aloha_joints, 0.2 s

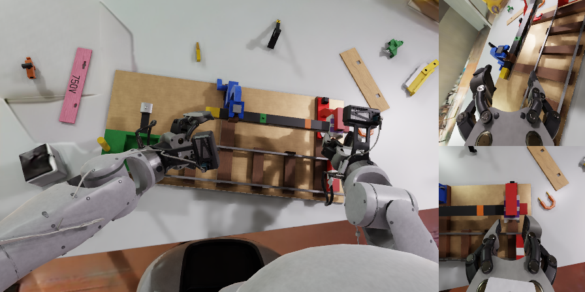R joints -103 -72 68 -127 -89 35 57, 357 -191 102, 70 -8 -71, -12 -99 -1, 46. L joints 61 -29 -23 -105 82 1 12, 364 107 126, 52 -78 -35, -79 -29 -54, 71. Camera 155 195 868, 23 -14 -96, -3 -99 14
[1.073, -0.513, -0.400, -1.840, 1.439, 0.015, 0.215, 0.59, -1.793, -1.258, 1.192, -2.212, -1.561, 0.614, 0.989, 0.38]

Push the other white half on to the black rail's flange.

[1.073, -0.513, -0.400, -1.840, 1.439, 0.015, 0.215, 0.59, -1.803, -1.255, 1.185, -2.235, -1.579, 0.620, 1.005, 0.38]
